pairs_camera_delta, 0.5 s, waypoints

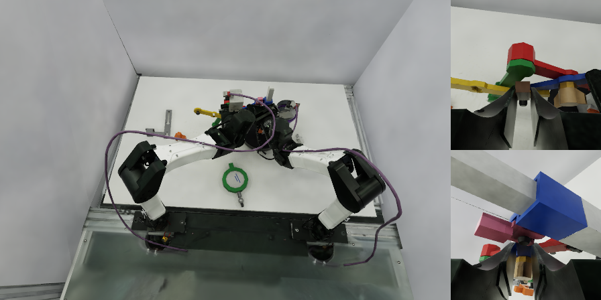R 106 -163 900, -24 -84 49, 52 31 79, 20. L 16 -143 890, -10 -73 67, 99 -10 4, 15. Camera 930, 0 -47 -88

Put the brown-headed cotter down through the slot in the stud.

R: grip=-20 | L: position x=+0 y=+5 z=+6 rotation rx=-0.1 ry=+0.1 rz=+0.1 grip=-15
